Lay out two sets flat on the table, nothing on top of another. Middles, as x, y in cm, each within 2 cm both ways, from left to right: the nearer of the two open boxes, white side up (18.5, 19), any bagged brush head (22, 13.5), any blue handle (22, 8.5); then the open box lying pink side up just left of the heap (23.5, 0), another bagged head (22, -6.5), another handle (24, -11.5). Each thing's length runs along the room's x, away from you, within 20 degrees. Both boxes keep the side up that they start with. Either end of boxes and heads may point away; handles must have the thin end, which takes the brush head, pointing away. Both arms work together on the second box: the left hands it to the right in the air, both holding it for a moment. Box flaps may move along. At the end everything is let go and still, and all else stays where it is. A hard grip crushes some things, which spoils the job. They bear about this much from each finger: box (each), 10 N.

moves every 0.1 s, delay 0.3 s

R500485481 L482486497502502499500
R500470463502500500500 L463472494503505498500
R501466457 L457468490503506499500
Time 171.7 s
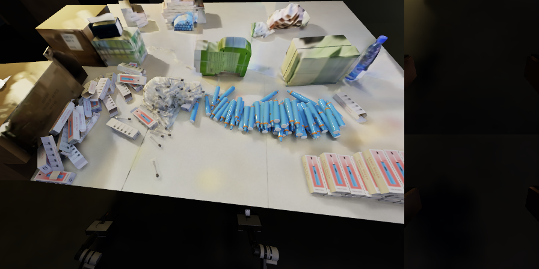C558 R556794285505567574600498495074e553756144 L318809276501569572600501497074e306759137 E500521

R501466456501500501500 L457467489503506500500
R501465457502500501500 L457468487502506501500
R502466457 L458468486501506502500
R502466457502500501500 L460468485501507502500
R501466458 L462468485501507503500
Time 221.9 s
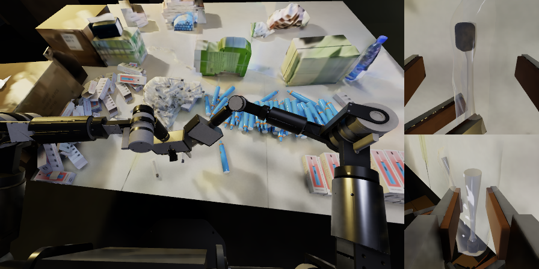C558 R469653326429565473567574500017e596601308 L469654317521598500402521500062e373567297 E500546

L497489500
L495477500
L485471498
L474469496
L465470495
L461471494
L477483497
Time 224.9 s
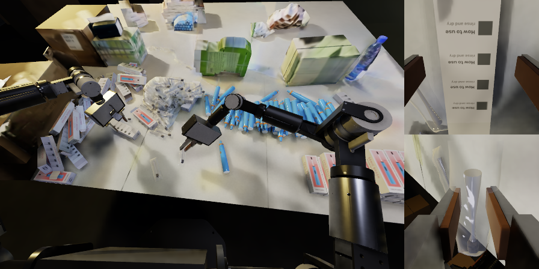C558 R467654326434570471572569503017e590601309 L386657363500600500454500411062e335562300 E500546

R477510498504496477490e424498501
R479507494503499476490e422498495
R481504489502500477490e426499489
R485502485501501478490e432500485
R489500483501503481490e444501484
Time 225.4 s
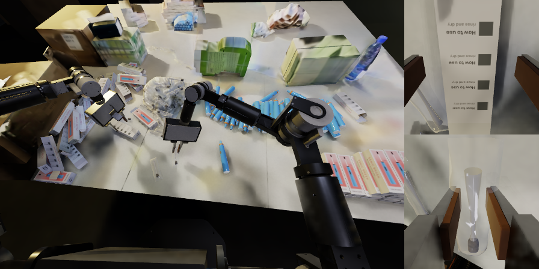C558 R457661326470591471593535513017e556600313 L386657363500600500453500411062e335562300 E500546

R493499485501503486490e459501486
R496499490500501492490e476501491
R498500496500500497490e490500496
hold
hold
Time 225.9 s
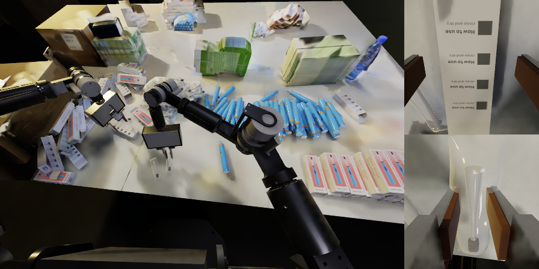C558 R452662320501596473600502510017e528600307 L386657363500600500454500411062e335562300 E500546

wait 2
R499505500
R500511500
R500513500
R500513500
R500511500
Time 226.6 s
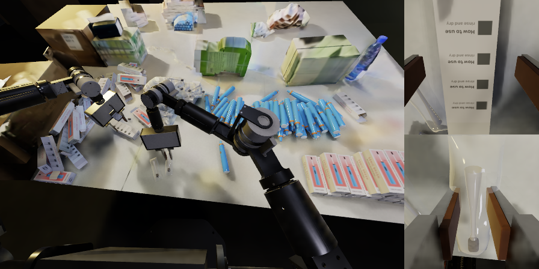C558 R452663319503596473600500510017e525600306 L386657363500600500454500411062e335562300 E500546

R501508500
R501504500500500500517
R500501500500500500517
R500500500500500500509
hold
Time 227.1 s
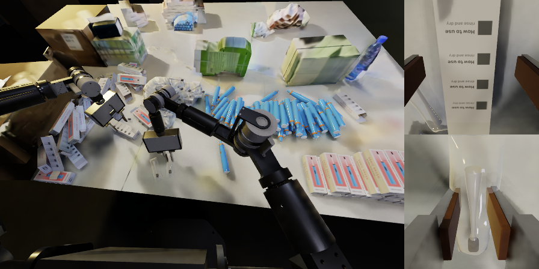C558 R452668319503596473600500510017e526604307 L386657363500600500454500411062e335562300 E500546

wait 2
R500490500
R500479500
R497471498
R495468496
R491471491507496502500
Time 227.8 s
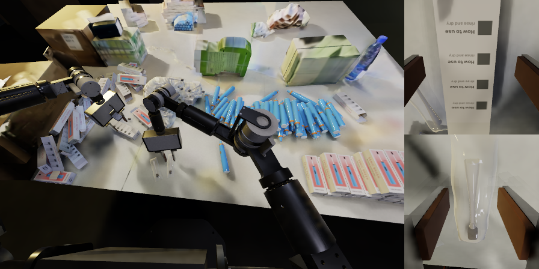C558 R452666319503596473600500510033e526602307 L386657363500600500454500411062e335562300 E500546

R486475487513493504500
R493486492508495502500e503492499
R499496499e500502501
hold
hold
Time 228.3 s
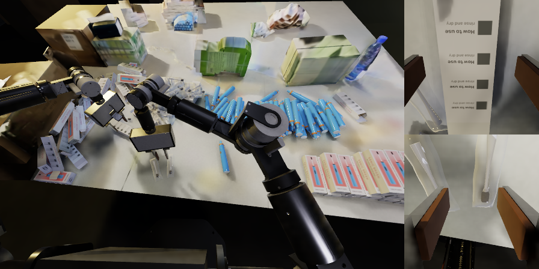C558 R448652315501599483599501515033e525592304 L386657363500600500454500411062e335562300 E500546

hold
R498501499503499500500e502498500
R493503498509498501500e502494499
R488505496515496502500e504489498
R485507493518492503500e504485496
R484509489520490504500e504482495
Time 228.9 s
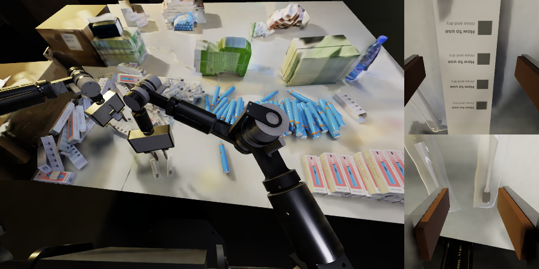C558 R447652315501599485599501517033e525593304 L386657363500600500454500411062e335562300 E500546

R486510484519489505500e505482495
R489509482516489505500e504484495
R493508483512491504500e503487496
R496505488507494502500e502492497
R499502496502498501500e501497499
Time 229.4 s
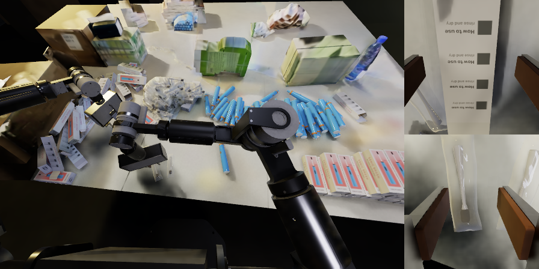C558 R438656309492598521594500533033e527585302 L386657363500600500454500411062e335562300 E500546

hold
hold
hold
hold
R500505502 L501506500
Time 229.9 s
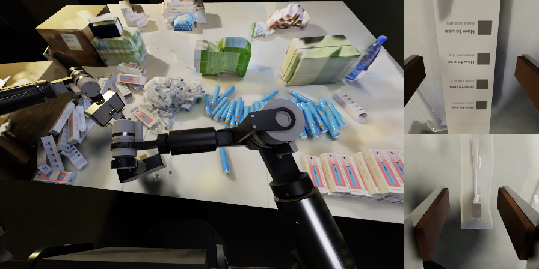C558 R436658305488595528592500540033e528582301 L386657363500600500454500411062e335562300 E500546

R499511504 L501511500
R499509503 L500508500
R500509504 L499509500
R499512505 L499512501
R499508503 L500508500
R499508503 L500509500
R499512504 L500512500
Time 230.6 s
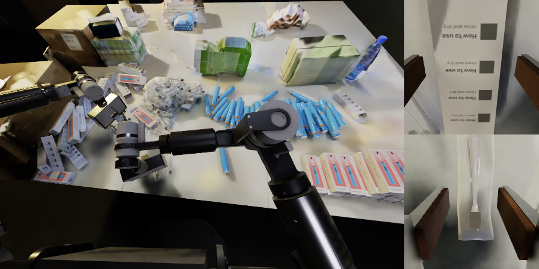C558 R436663307488595528592500540033e528584302 L386661363500600500453500412062e335564301 E500546

R499509503e498512504 L500508500
R499506502e498511504 L500506500500500500491
R499507501 L500508500500500500491
R500505501500500500466 L499505500500500500490
R500501500500500500466 L499501500500500500492
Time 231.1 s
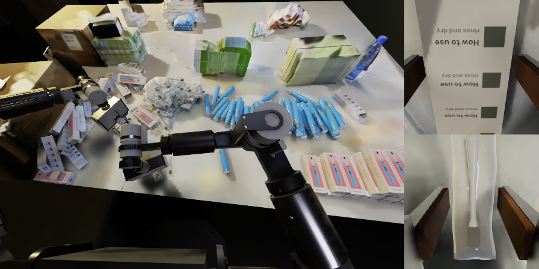C558 R436667309488595528592500539033e527588303 L386666363500600500453500412059e335565302 E500546

R500500500500500500488
R500500500500500500488
R500500500500500500488
hold
R500492500 L500492500
R500484500 L500484500
R503472501 L503472497
R507463502 L506463494
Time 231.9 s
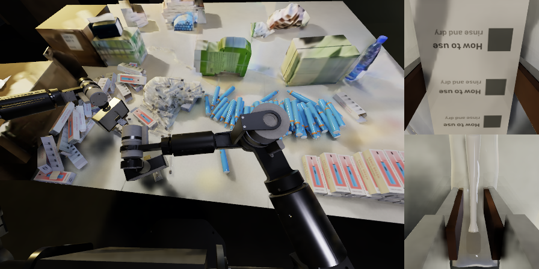C558 R436668309488595528592500539013e527589303 L386667363500600500453500412049e335566302 E500546

R516463503500508500490 L512463489501508500500
R523466504501516500490 L516466484501516500500
R514481503501509500490 L510481490500510500500
R503495501e502501501 L503496498
Re500505502
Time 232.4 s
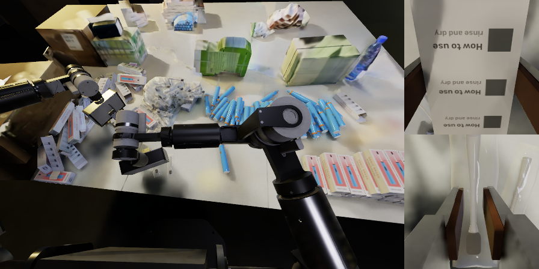C558 R440654310490595528594500534013e530581302 L389653360500600500449500414049e336560298 E500546

hold
hold
hold
R507500504500501500490e507500502
R527502514501503500490e527498508
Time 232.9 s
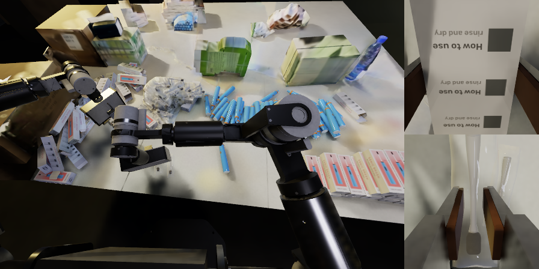C558 R443650310492595530596500527013e534579302 L391648358500600500442500419049e336558297 E500546

R553506523502505501490e551496512
R574511525501506501490e571495512
R587516521500508500490e581497508
R590519513500508499490e582500501
R583520502499507500490e576502495
R567517496498506500490e562503492
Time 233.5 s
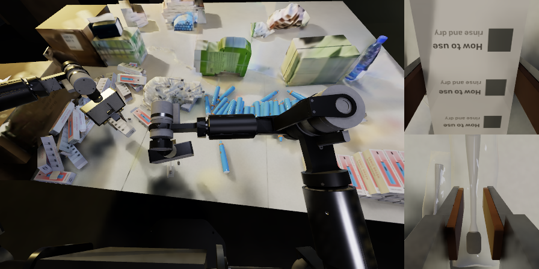C558 R468653319494594532598500520013e555577305 L391648358500600500442500419049e336558297 E500546

R542511496499504500490e538503494
R515504498e514502497
R503501499
hold
hold
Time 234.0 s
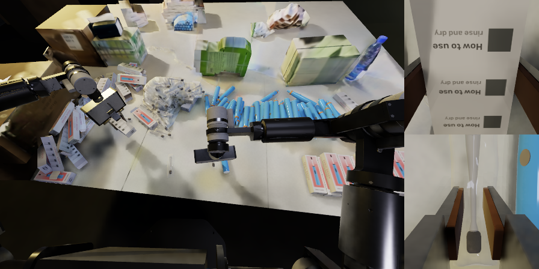C558 R502661318497595531600500510013e586578303 L391648358500600500441500419049e337558297 E500546

hold
L521499488501507499500e509494496
L571500454502526498500e533483487
L610508411503545499500e558474475
L609523381502552501500e570473467
L577533380499547503500e565480465
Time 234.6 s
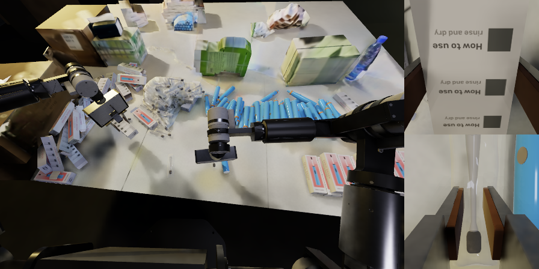C558 R502661318497595531600500510013e587578303 L400648352502600501433502426049e341556295 E500546

L538528416498531504500e543489475
L511512467500511502500e517496490
L501502494
hold
hold
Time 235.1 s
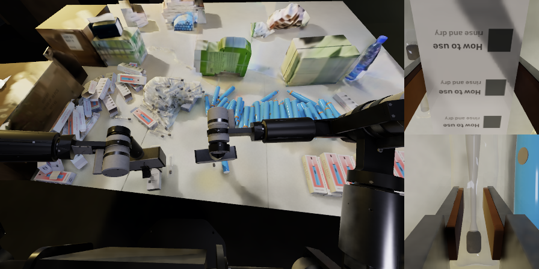C558 R502661318497595531600500510013e587578303 L439659304501600500401501489049e367546281 E500546

hold
R500505500 L500505501
R500511500 L500511501
R500513500 L500513500e498512515
R500513500 L500513499e497514516
R500511500 L500511499
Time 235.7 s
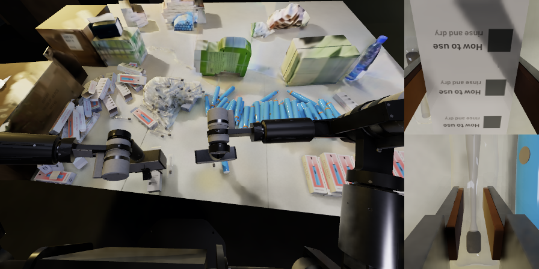C558 R502663318497595531600500510013e587579303 L439661302501600501401501490049e368547281 E500546

R500508500 L499508500
R500504500500500500516 L500505500499500501513
R500502500500500500516 L500502500499500501513
R500501500500500500508 L500500500500500500505
hold
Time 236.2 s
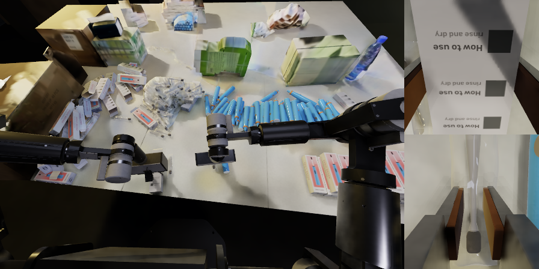C558 R502668319497595531600500510016e586582304 L439666302500600500401500490053e367550286 E500546

hold
hold
R500489500 L500489500
R500478500 L500478500
R500471503500500500509 L500471503e486497501
R499468506500500500509 L499468506e485498503
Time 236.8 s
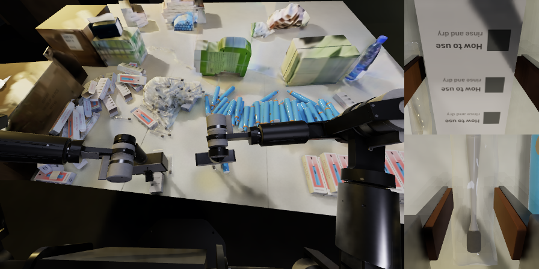C558 R502668319497595531600500510028e586582305 L439666302500600500401500490061e368551286 E500546

R498470514508501501500 L497472512502493500500
R498474521515502502500 L495476518504486501500
R499486512510501501500 L497487512503491501500
R500496502e498491495 L500496503
Re499494497
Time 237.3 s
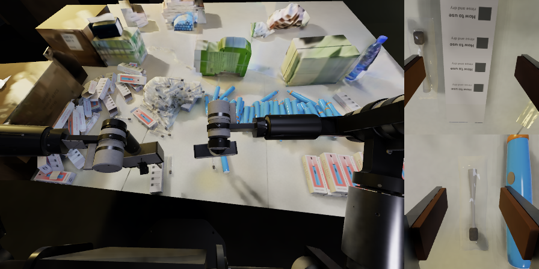C558 R501653323497592539600500508036e587574301 L438651306499600502402499482061e363548284 E500546

hold
hold
hold
R498500503e499501501
R494500510499500500500e496502502
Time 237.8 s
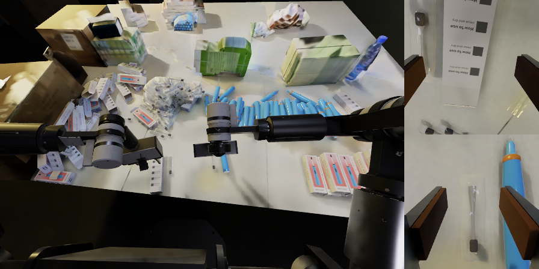C558 R501651325497590544600500508036e586570299 L437649308498600504403499478061e363546283 E500546

R489500518498499500500e492504504
R485500527498499501500e489506506
R482500536498500501500e486507507
R481501544498500501500e482509508
R482502550e481511509
R484503555499500501500e480512509
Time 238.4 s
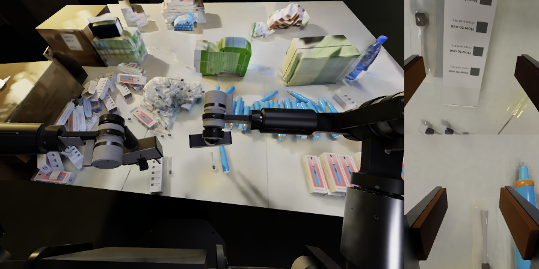C558 R496650335495591541600501508036e583572301 L437649308498600504403499478061e363546283 E500546

R487504559e479513509
R492504561500501501500e478514509
R497505561501501501500e478514508
R501506560502500500500e478514507
R506506557503500499500e478514506
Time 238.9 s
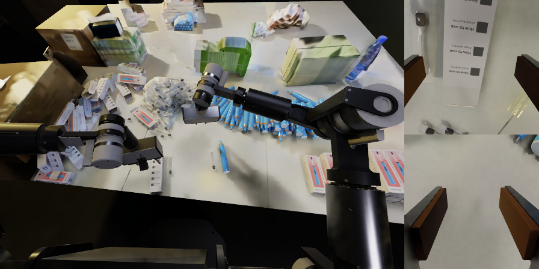C558 R488651364494591540600503508036e572578306 L437649308498600504403499478061e363546283 E500546

R509506551503501499500e480513505
R511505545503501499500e481512504
R512504538502501498500e484510503
R512503530502501498500e486509502
R509503521e492506502
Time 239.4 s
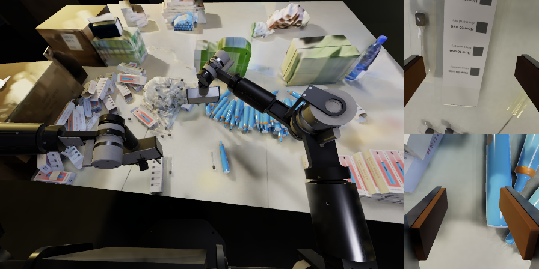C558 R490654392494590544600503508036e562585309 L437649308498600504403499478061e363546283 E500546

R505502512e496503501
R502500504e498501500
hold
hold
hold
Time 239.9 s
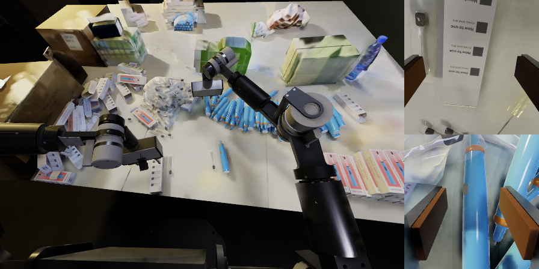C558 R496655407496589546600500507036e555589310 L437649308498600504403499478061e363546283 E500546

hold
R500505504
R500510507
R499512507
R499511506
R499511506
R500511507
R500512507
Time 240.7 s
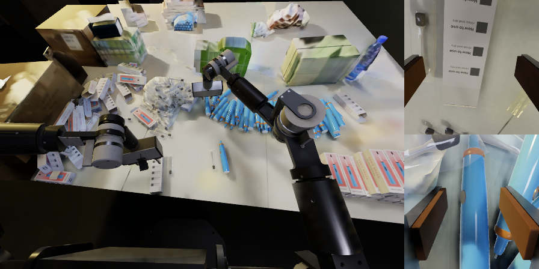C558 R496659409497589546600500507036e553592311 L437649308498600504403499478061e363546283 E500546

R499512507
R499511506
R499511505
R499510504
R500508503
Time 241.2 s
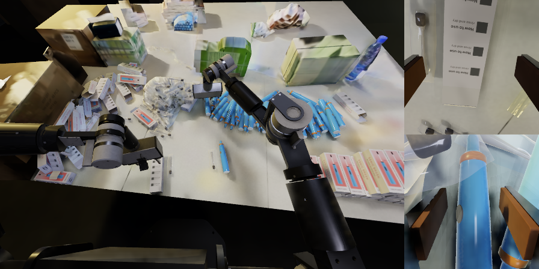C558 R496665413497589546600500507036e550597312 L437649308498600504403499478061e363546283 E500546

R500504502501499500463
R500501501501499500463
R501500500500500500478
R500500500500501500478
R500500500500501500478
